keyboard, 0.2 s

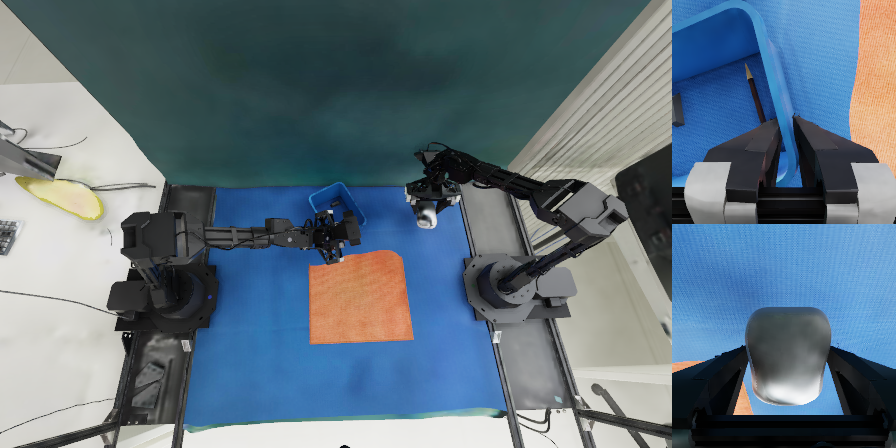R 262 856 415, 0 98 -20, 100 0 -1, 59. L 2 882 336, 45 83 33, 23 26 -94, 6. Camera 944, -2 92 40, 100 2 0

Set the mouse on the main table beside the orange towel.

R> d5 f3 w1 q1 x42 L> x6
